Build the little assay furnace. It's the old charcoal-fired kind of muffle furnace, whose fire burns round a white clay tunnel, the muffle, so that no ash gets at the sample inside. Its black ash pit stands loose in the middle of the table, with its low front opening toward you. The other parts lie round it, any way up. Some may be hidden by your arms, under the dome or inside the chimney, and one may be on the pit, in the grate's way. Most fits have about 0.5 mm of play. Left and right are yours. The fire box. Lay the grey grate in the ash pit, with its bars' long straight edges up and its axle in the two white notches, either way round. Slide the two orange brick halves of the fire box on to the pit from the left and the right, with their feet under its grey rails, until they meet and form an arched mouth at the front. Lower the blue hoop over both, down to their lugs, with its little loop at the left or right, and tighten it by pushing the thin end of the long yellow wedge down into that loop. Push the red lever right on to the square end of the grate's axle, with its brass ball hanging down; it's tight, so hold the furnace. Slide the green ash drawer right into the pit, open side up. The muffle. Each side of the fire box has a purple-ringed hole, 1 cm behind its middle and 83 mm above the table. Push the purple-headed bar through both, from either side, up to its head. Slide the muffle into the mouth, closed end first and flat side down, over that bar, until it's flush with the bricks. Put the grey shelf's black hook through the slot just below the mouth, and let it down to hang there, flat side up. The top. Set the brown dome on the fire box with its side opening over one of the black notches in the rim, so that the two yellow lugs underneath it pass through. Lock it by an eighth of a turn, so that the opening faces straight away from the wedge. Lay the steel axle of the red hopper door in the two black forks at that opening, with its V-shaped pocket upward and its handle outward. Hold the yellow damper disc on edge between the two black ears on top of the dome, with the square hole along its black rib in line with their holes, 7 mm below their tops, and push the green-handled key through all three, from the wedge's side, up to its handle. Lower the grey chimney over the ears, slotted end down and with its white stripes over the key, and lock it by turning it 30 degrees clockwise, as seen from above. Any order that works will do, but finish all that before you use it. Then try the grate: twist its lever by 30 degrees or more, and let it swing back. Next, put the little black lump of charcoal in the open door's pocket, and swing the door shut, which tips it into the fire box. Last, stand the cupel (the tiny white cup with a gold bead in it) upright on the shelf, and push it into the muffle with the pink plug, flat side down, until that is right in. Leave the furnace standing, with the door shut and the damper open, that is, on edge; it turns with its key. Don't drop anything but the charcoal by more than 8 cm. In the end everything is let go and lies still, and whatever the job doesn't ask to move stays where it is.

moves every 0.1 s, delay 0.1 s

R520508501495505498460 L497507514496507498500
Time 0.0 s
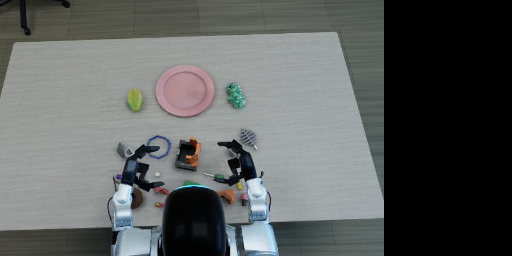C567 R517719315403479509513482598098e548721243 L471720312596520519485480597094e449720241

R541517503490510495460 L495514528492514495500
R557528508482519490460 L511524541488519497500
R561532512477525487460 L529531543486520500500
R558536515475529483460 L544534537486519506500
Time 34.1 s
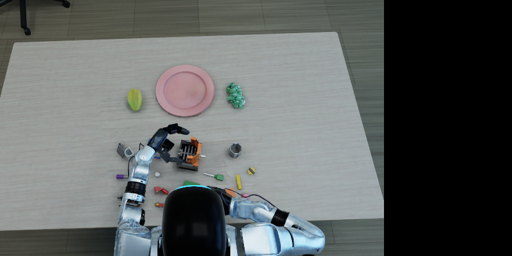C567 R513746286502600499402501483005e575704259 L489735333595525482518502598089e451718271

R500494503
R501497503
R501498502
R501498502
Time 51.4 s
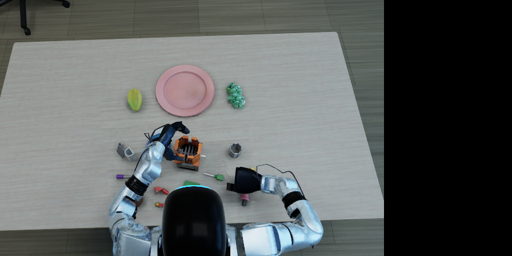C567 R540759304502599487401501488021e574703264 L490733333568572486519502598085e446713277

R500500500500500500505
R500500500500500500505
R500500500500500500505
R500500500500500500505 L481491508498493496460
R500500500500500500505 L462482515496486493460
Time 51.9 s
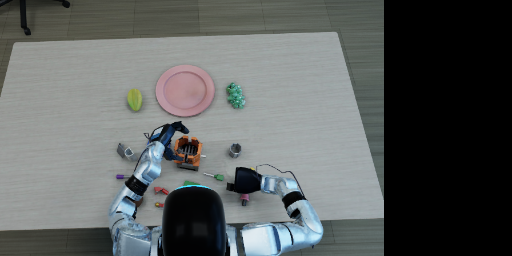C567 R540759304502599487401501488021e574703264 L488732334569571487517502599079e445713276

R500500500500500500505 L454507514494476489460
R500500500500500500505 L459537508492470487460
R500500500500500500505 L479558501493475489460
R500500500500500500505 L494559499496483494460
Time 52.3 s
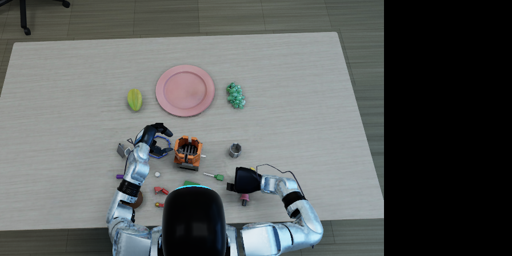C567 R540759304502599487401501488021e574703264 L474741337579561504487511599030e445715272

R500500500500500500505 L505544497499493498472
R500500500500500500505 L507531496500498500486
R500500500500500500505 L504515497
R500500500500500500505 L504509497
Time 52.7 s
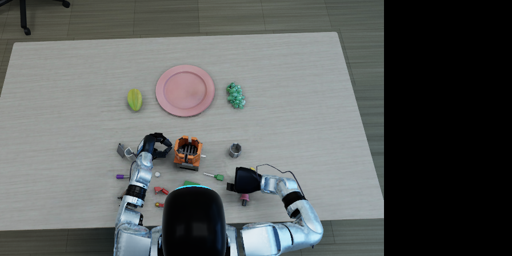C567 R540759304502599486401501488021e574703264 L476753337580559510479512597000e450718269

R500500500500500500505 L503504497
R500500500500500500505 L503503497
R500500500500500500505 L504502497
R500500500500500500505 L504502497
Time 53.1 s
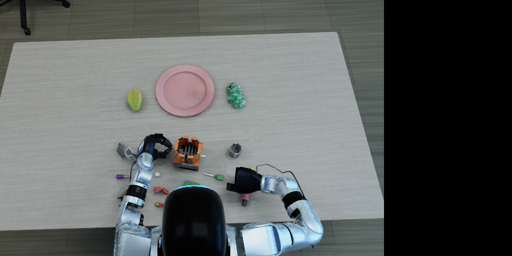C567 R540759304502599487401501488021e574703264 L476753336580559509480512597000e450719269

R500500500500500500505 L503501498
R500500500500500500505 L502501499
R500500500500500500505
R500500500500500500505
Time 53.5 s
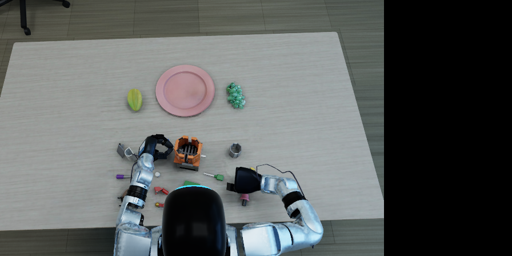C567 R540759304502599486401501488021e574703264 L476753336580559509481511597000e450719269

R500500500500500500505
R500500500500500500505
R500500500500500500505 L505501499
R500500500500500500505 L510501498499499500500
R500500500500500500505 L511501497
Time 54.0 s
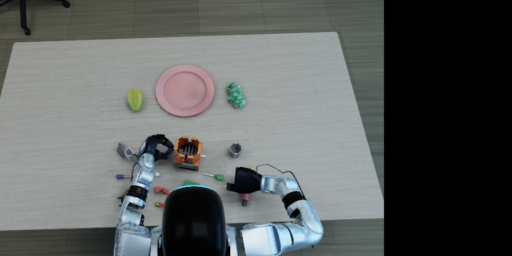C567 R540759304502599486401501488021e574703264 L478754336580559509481512597000e451719269

R500500500500500500505 L509500498
R500500500500500500505 L508500498
R500500500500500500505 L509500498
R500500500500500500505 L506500499
